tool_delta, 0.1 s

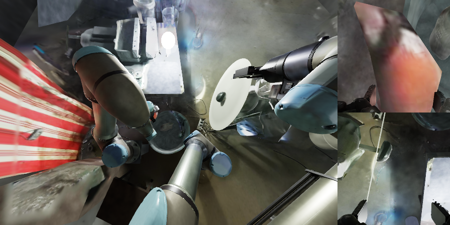R 323 341 268, -2 88 48, -100 -3 2, 87. L -181 901 233, -12 99 1, 58 8 -81, 75. Camera 1216, 0 95 30, 100 0 0

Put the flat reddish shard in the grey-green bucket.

L518575503499498507469
